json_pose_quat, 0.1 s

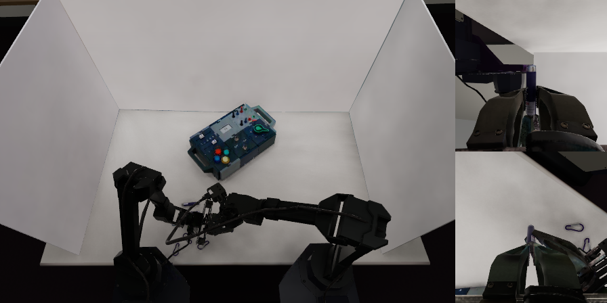R 142 3 150, 1 2 -100, -51 86 1, 2. L 143 12 108, -18 -95 -26, 98 -18 -1, 12. Camera -127 5 1078, 51 0 -86, -3 -100 -2
{"right": {"position": [0.142, 0.003, 0.150], "rotation": [0.007, -0.264, 0.965, 0.007], "gripper": 0.002}, "left": {"position": [0.143, 0.012, 0.108], "rotation": [0.387, 0.606, 0.510, -0.472], "gripper": 0.012}}

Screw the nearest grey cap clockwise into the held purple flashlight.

{"right": {"position": [0.142, 0.002, 0.150], "gripper": 0.021}, "left": {"position": [0.144, 0.013, 0.106], "rotation": [0.386, 0.607, 0.513, -0.469], "gripper": 0.000}}
